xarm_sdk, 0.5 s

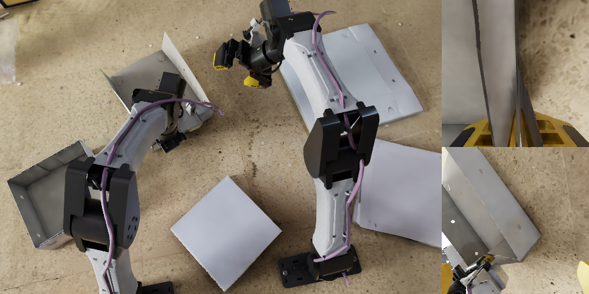R 498 -110 155, 22 58 -79, -20 -76 -62, 94. L 395 95 41, 12 11 -99, -90 -41 -15, 3. Camera 62 6 812, 34 -6 -94, -19 -98 0
right.set_servo_cartesian([498.0, -109.5, 154.9, -141.9, -2.9, -17.1])
right.set_gripper_position(844)
left.set_servo_cartesian([394.9, 95.4, 41.1, -171.1, 2.7, -65.0])
left.set_gripper_position(31)

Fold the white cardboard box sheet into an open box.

right.set_servo_cartesian([498.3, -109.5, 150.8, -142.1, -2.4, -17.1])
right.set_gripper_position(850)
left.set_servo_cartesian([398.9, 87.9, 56.0, -170.1, 0.1, -65.5])
left.set_gripper_position(21)
